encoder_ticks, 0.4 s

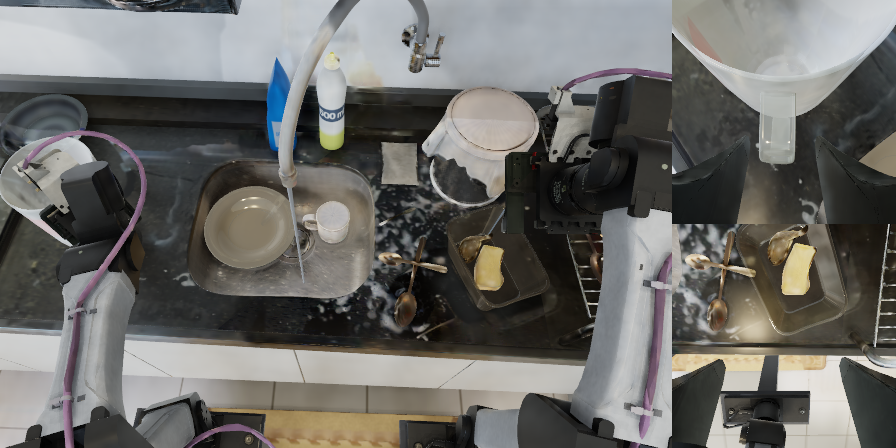R joints -10 86 110 -87 -4 -10, 276 -272 306, 47 0 -88, 2 -100 1, 87. L joints 19 69 52 -16 -28 -18, 309 409 194, 54 68 -49, 79 -62 1, 50. Camera -32 0 849, 48 1 -88, 4 -100 1
1934,3023,3303,1056,1997,1932,87,2262,2839,2640,1862,1728,1842,50

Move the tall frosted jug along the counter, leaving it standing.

1934,3023,3303,1056,1997,1932,87,2285,2868,2640,1884,1763,1868,46
